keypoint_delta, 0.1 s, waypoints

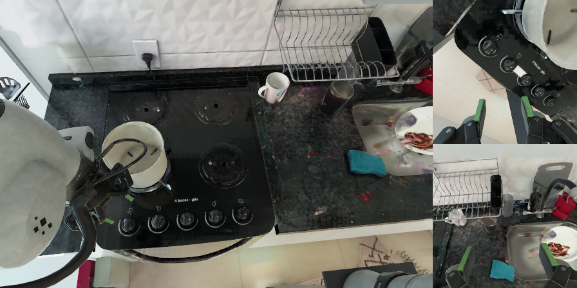R 585 333 326, -9 56 83, 100 2 9, 85. L -183 571 145, 16 99 -1, 59 -9 81, 48. Camera 776, 4 88 47, 100 -5 0

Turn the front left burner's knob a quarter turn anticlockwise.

L507548492461507518481498489
